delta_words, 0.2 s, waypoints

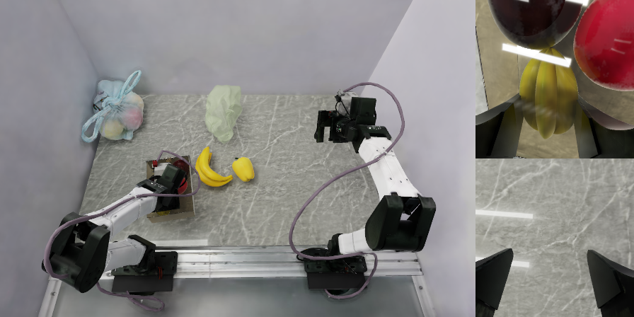R 334 749 565, -11 68 72, 99 5 11, 87. L -244 918 367, -27 86 42, 95 19 24, 53. Camera 950, 2 85 52, 100 -2 0

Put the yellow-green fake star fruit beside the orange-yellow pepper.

R right 0 tipaway 0 L right 1 up 2 away 2 tipaway 0 close 41
